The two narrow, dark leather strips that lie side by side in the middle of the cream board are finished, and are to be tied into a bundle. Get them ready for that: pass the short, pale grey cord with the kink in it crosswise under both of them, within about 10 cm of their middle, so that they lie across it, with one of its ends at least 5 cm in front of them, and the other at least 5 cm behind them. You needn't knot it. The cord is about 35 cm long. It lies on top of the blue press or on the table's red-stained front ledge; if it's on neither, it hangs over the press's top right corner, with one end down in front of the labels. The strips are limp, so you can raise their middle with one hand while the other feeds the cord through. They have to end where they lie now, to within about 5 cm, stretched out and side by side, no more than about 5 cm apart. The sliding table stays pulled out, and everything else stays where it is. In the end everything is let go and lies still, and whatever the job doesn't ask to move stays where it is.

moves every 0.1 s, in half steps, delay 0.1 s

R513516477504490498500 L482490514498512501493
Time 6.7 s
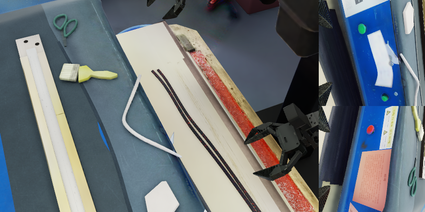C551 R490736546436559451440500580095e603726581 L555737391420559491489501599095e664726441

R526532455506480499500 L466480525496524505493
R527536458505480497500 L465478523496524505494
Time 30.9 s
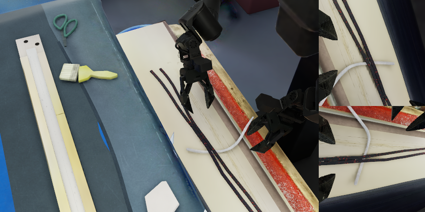C551 R536781469520584450408499462059e555720576 L576784437450587499497500600059e683709428

hold
hold
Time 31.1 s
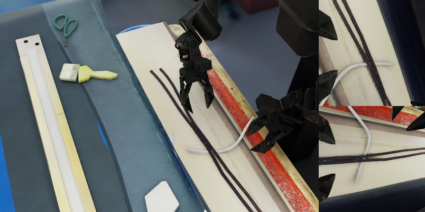C551 R536780469520584450408499462059e555720576 L576784437450587499497500600059e683708427

hold
hold
hold
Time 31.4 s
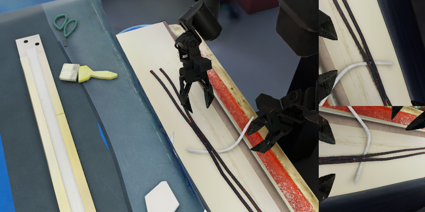C551 R536780469520584450408499462059e555720576 L576784438450587499497499600059e683708427

hold
hold
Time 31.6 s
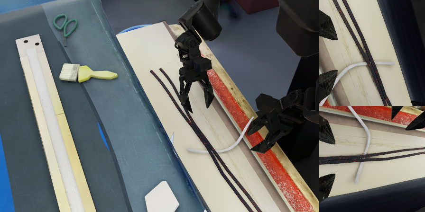C551 R536780469520584450408499462059e555720576 L576784437450587499497499600059e683708427

hold
hold
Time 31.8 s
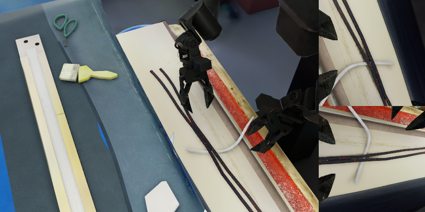C551 R535780469520584450408499462059e555720576 L576784437450587499497499600059e683708427

hold
hold
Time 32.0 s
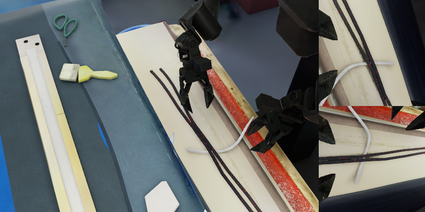C551 R535780469520584450408499462059e555720576 L576784437450587499497499600059e683708427

hold
hold
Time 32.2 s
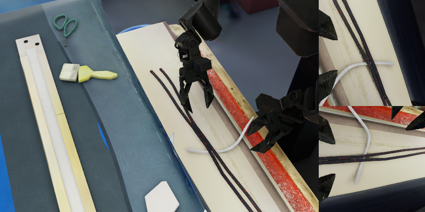C551 R535780469520584450408499462059e555720576 L576784437450587499497499600059e683708427

hold
hold
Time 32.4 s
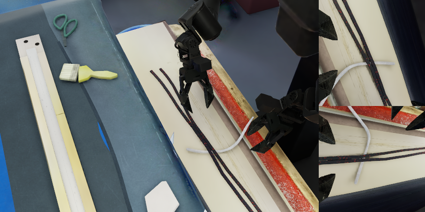C551 R535780469520584450408499462059e555720576 L576784437450587499497499600059e683708427

hold
hold
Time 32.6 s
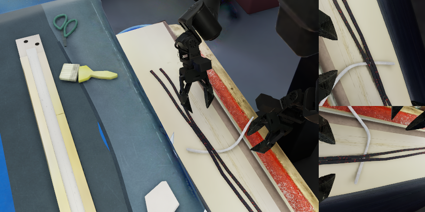C551 R535780469520584450408499462059e555720576 L576784437450587499497499600059e683708427

done
